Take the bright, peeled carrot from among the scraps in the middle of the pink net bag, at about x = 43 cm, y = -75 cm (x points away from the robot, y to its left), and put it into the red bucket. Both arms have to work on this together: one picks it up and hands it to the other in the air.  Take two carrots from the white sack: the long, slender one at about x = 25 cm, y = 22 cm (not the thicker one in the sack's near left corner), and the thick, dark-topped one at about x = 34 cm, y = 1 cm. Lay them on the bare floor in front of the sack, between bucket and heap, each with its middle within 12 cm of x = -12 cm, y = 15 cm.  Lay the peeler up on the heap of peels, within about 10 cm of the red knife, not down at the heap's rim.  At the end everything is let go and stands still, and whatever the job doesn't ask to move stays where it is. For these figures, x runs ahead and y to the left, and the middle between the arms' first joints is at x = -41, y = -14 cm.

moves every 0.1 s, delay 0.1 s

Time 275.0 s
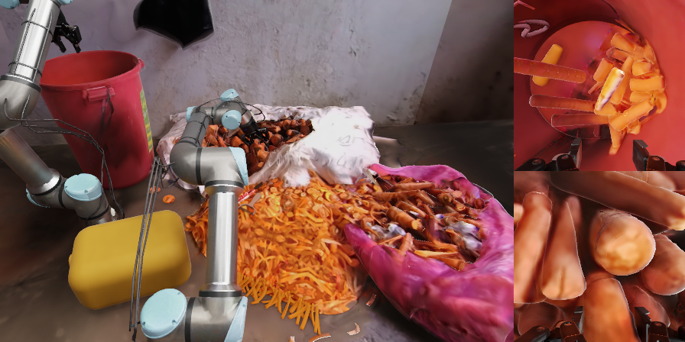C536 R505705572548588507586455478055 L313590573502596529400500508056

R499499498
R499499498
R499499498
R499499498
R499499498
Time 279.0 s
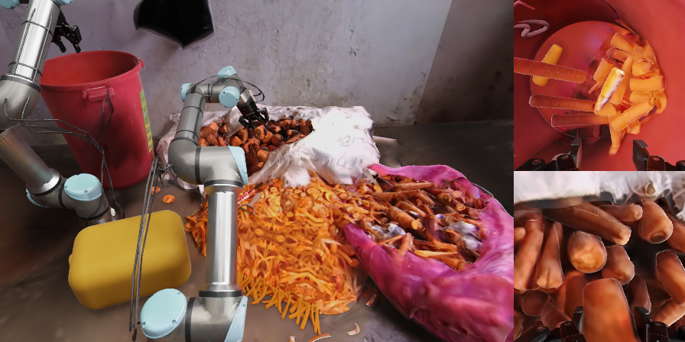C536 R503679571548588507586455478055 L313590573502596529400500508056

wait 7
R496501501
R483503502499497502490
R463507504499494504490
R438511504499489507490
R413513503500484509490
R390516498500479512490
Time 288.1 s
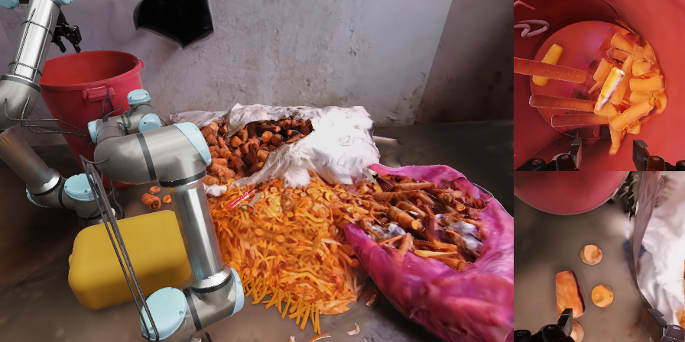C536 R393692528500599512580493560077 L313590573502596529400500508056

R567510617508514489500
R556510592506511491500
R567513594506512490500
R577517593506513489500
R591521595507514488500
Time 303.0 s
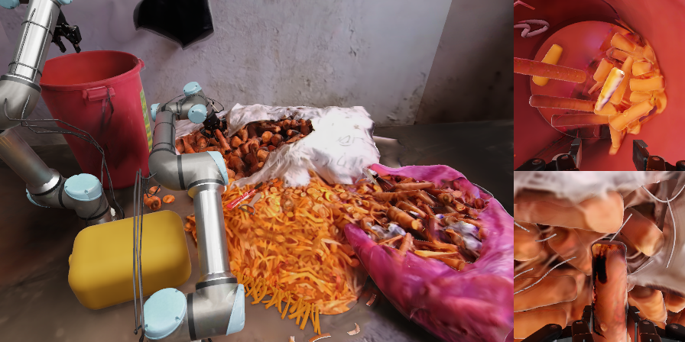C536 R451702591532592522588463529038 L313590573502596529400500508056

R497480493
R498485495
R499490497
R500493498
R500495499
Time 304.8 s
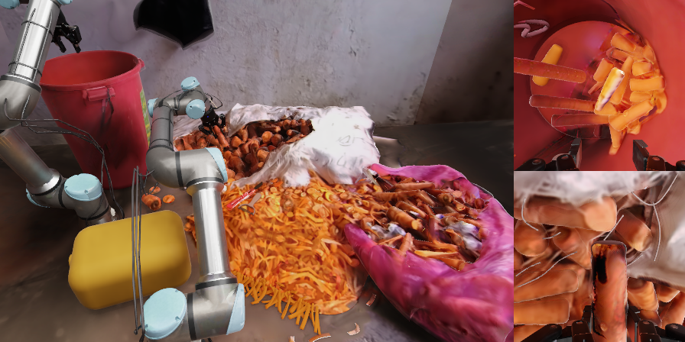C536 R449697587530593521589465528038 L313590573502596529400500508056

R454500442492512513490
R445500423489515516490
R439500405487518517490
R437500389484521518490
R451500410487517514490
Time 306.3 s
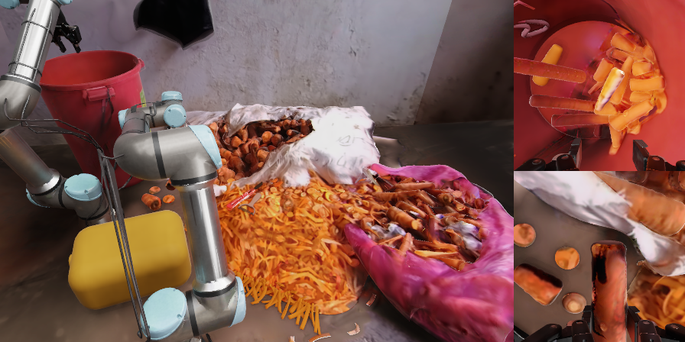C536 R414697512497597477599500485038 L313590573502596529400500508056

R498500492
R499500496
R499500498
hold
hold
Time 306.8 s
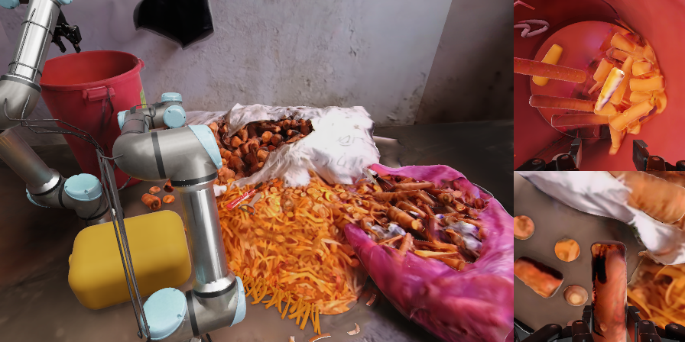C536 R413697510496597476599500483038 L313590573502596529400500508056

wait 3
R500511503
R499540506
R498576508
R499609507
R501621503
R502608499
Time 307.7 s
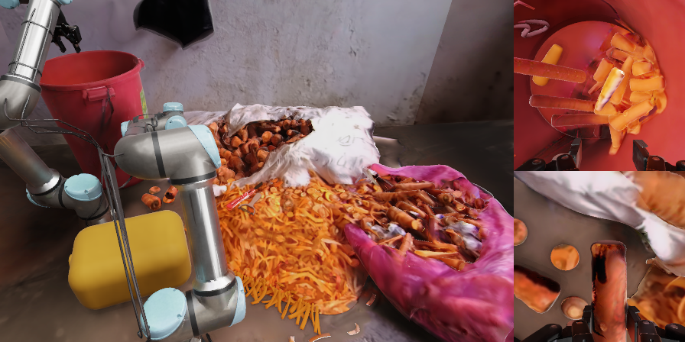C536 R413719512496597476599500483038 L313590573502596529400500508056

R503578497
R503549497
R502527498
R502514499
R502508499
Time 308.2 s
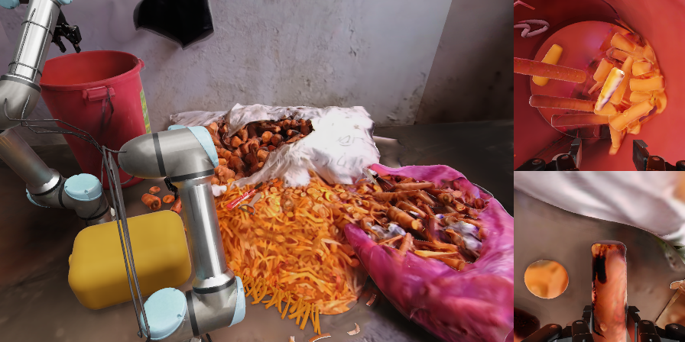C536 R413734511496597476599500484038 L313590573502596529400500508056

R502505499
R502503499
R501502500
hold
hold
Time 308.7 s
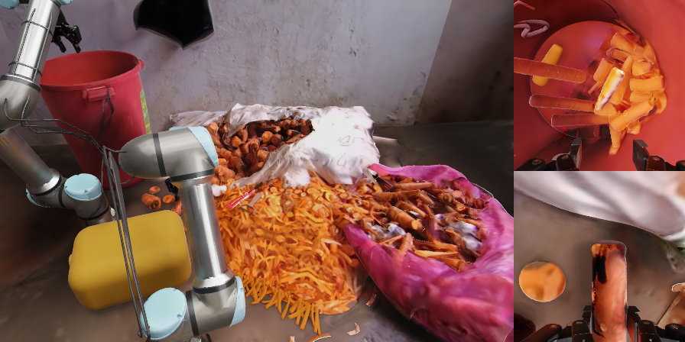C536 R413735511496597476599500484038 L313590573502596529400500508056

hold
hold
hold
R500498500500500500521
R500498500500500500521
R500499500500500500521
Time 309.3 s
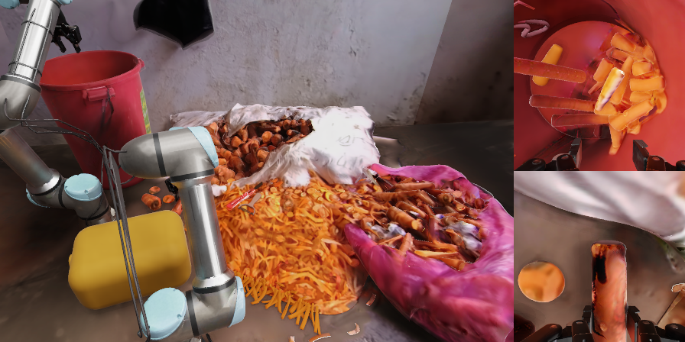C536 R413735511496597476599500484038 L313590573502596529400500508056

R500499500501500500521
R500499500501500500517
hold
hold
hold
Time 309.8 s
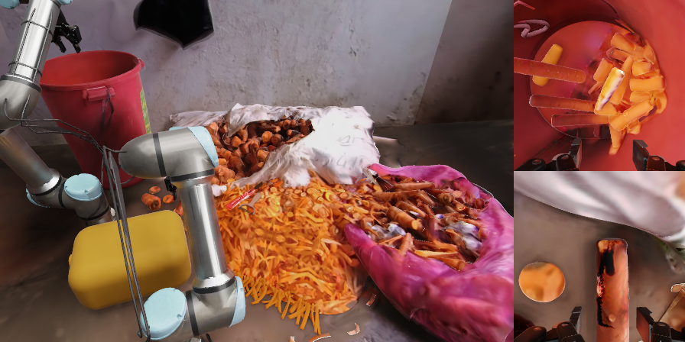C536 R414735511496597476599500484059 L313590573502596529400500508056

hold
R497486500501500500500
R493449498504500499500
R488404493508499498500
R486364485512500497500
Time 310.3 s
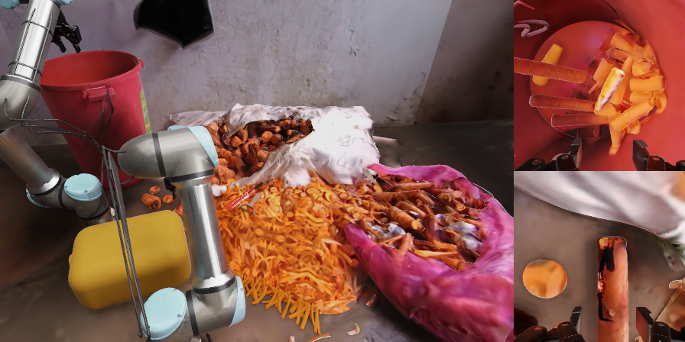C536 R412724510497598479599500484058 L313590573502596529400500508056

R488382486511500498500
R491379479511500498500
R494401479509500499500
R497429483507500499500
R498454489504500500500
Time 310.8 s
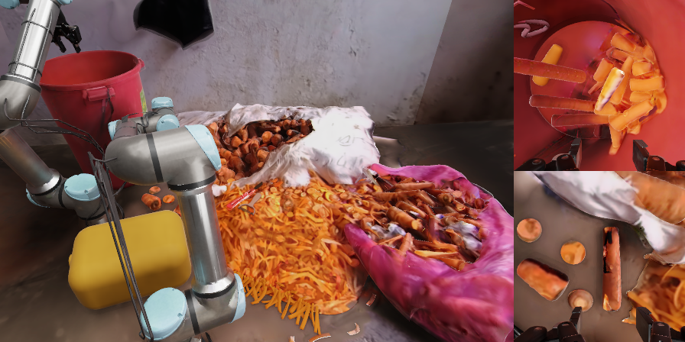C536 R410693506498599489599500484058 L313590573502596529400500508056

R499475494
R500487497
R500493499
R500496500
hold
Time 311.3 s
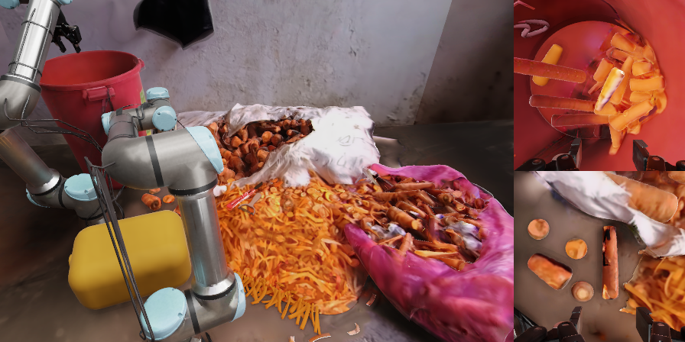C536 R409687504498600491599500484058 L313590573502596529400500508056

hold
hold
hold
hold
R500502500
R500502500
R500502500
R500502500
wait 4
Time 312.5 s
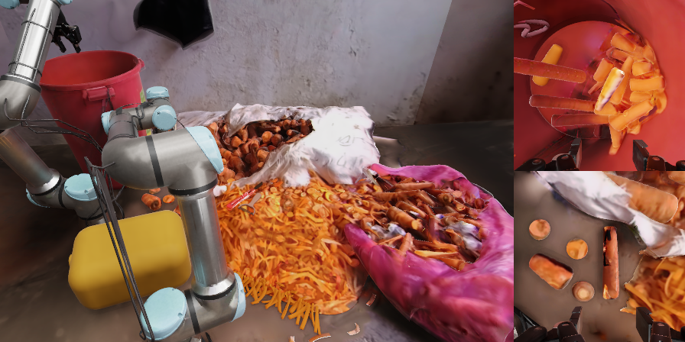C536 R409687504498600491599500484058 L313590573502596529400500508056

hold
hold
hold
hold
hold
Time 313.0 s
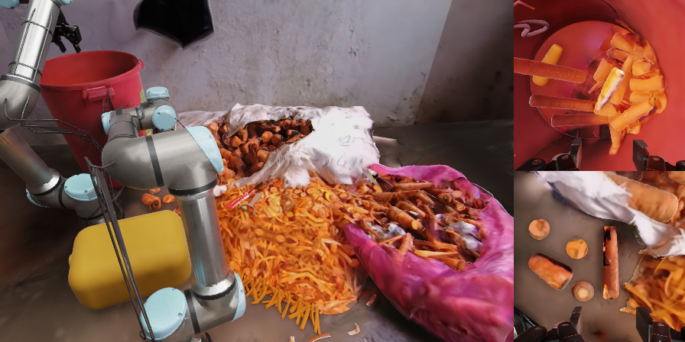C536 R409687504498600491599500484058 L313590573502596529400500508056

hold
hold
hold
hold
hold
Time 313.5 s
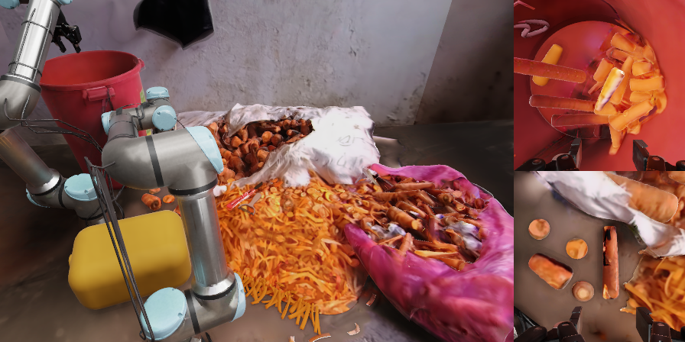C536 R409687504498600491599500484058 L313590573502596529400500508056

hold
hold
hold
hold
hold
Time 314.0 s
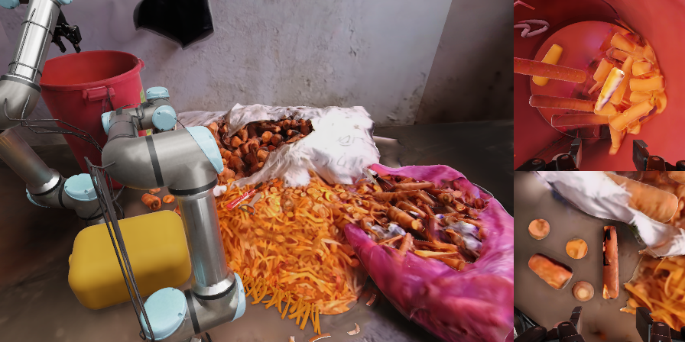C536 R409687504498600491599500484058 L313590573502596529400500508056

done
